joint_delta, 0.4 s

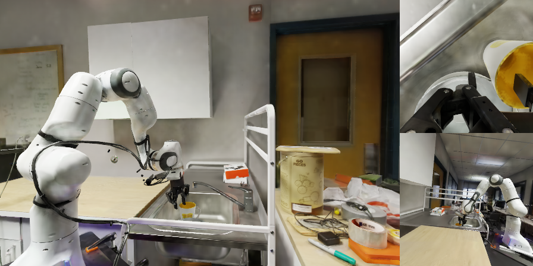R joints 12 23 -4 -133 0 163 104, 550 73 134, 13 -1 -99, 99 -10 13, 50. Camera -134 -677 557, 75 66 -4, 66 -75 -1

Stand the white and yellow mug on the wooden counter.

R510552489515497550520501
